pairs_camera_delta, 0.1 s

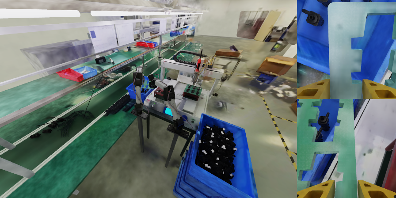R 63 -170 1337, 7 6 100, 100 4 -8, 22. L -99 -223 1401, 2 53 85, 100 6 -6, 30. Camera 1052, 0 -77 -64

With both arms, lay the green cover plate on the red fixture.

R: position x=+30 y=+5 z=-20 rotation rx=-0.1 ry=+1.0 rz=+0.9 grip=-13 | L: position x=+33 y=+1 z=-17 rotation rx=+0.0 ry=+1.0 rz=+0.3 grip=-13
